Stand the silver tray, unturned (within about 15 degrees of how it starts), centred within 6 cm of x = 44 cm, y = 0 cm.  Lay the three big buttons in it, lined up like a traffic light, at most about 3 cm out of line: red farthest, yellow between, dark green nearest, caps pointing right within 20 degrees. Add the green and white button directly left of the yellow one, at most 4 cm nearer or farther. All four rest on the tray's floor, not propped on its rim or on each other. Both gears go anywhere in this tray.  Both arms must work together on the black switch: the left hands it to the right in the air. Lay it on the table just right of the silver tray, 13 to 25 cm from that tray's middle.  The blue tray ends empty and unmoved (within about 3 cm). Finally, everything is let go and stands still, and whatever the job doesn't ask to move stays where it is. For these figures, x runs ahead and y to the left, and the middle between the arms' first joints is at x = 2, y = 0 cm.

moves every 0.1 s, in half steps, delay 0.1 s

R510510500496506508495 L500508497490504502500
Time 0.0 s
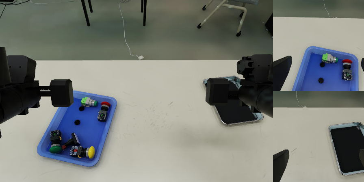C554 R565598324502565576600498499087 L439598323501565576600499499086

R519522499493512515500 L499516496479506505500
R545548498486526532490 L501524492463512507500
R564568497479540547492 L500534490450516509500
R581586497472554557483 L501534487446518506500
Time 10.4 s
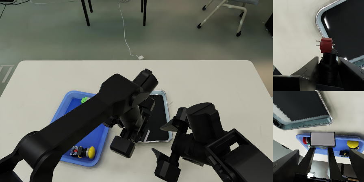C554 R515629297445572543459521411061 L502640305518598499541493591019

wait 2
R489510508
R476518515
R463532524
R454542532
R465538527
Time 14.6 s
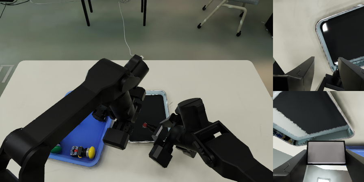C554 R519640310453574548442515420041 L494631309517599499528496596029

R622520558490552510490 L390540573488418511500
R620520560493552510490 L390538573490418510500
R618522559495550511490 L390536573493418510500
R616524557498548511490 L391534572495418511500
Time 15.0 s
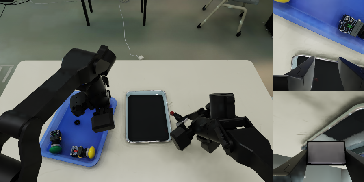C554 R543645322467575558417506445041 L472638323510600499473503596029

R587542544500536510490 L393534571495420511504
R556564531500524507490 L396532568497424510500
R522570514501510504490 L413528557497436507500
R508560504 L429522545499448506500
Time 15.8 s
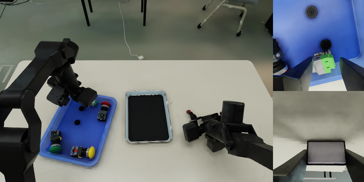C554 R559661329477573565406500466041 L442648342500600500413500550033

hold
hold
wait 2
R499502498497500500516 L500512503
R499502498497500500516 L500524503
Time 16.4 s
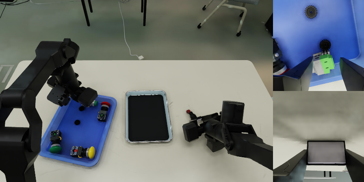C554 R559661330477573565406500466041 L442648343499600500413499550033

R500502500500500500515 L500546503
L501562504
L500560503
L501550502
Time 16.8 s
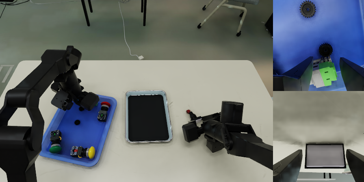C554 R559662329477573564406500466055 L442659343499600499413500550033

R503488490 L500534500
R506478484 L500524500
R514460461 L500512500
R521440446
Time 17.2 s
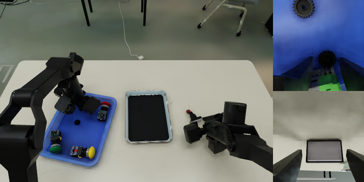C554 R560659327477573564406500466055 L442664343499600500413499550033

R540428435497506500500
R557420435494512499500
R579430452493522497500
R589442467490528497500
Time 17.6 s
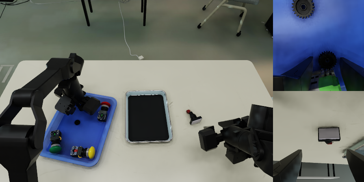C554 R568645315481575563404499472055 L442664343499600500413499550033

R583456478493528497500
R566462483496524498500
R542476490497514500500
R527484493499510498500
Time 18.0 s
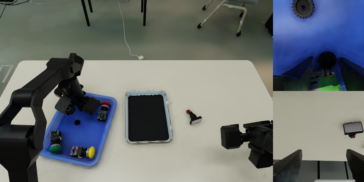C554 R583637311492578562401499488055 L442664343499600500413499550033

R512494496
R504496499
hold
hold
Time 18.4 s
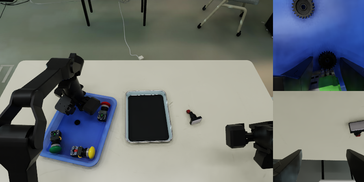C554 R585635310494578562400500491055 L442664343499600500413499550033

hold
hold
L500498503502500499467
L500500500500500500467
L498498501500500500481
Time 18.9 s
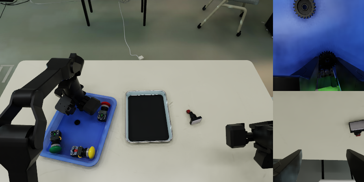C554 R585635310494578562400500491055 L443664343499600500413500550018

L498498501500500500484
L498500501500500500484
L501498502503500500484
L501484502
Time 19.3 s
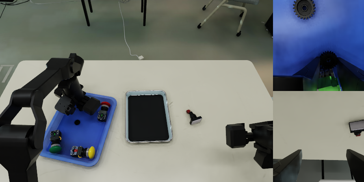C554 R585635310494578562400500491055 L442664343499600499413500550017

L500472500
L501438502
L506408498500502500490
L550428477500520500490
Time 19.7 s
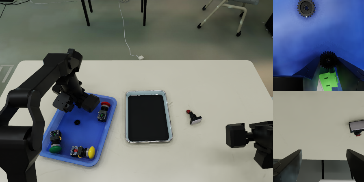C554 R585635310495578562400500491055 L443653343499600500413499550017

L588464455500538500490
L614498446502548499490
L614508444502548499490
L616512443500548500490
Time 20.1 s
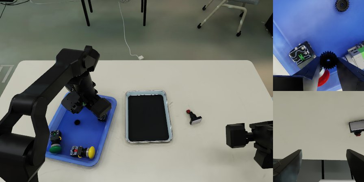C554 R585635310495578562400500491055 L460650334499600500429499570017

L614512444500548500490
L611510446500546500490
L605510448500544500490
L588508458500536500490
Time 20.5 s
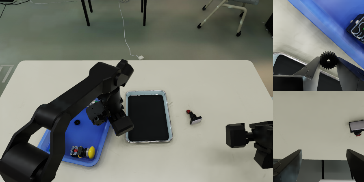C554 R585635310495578562400500491055 L483652323499600500455500589017

L571506465502528499490
L547504479502518499490
L530504486500512500490
L512500496
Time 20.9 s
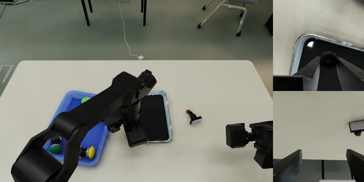C554 R585635310495578562400500491055 L496653316499600500472499596017

L504498499
hold
hold
hold
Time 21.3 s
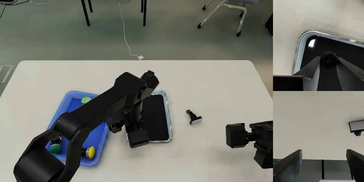C554 R585635310495578562400500491055 L497653316499600500473500596017

hold
L507514503
L514526502
L512540504
L507550503
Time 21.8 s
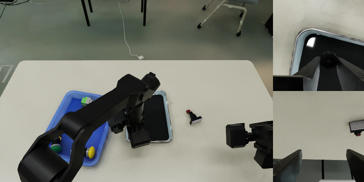C554 R585635310495578562400500491055 L498657316499600500474500596017

L503542500
L500526500
L501510502
L499504498
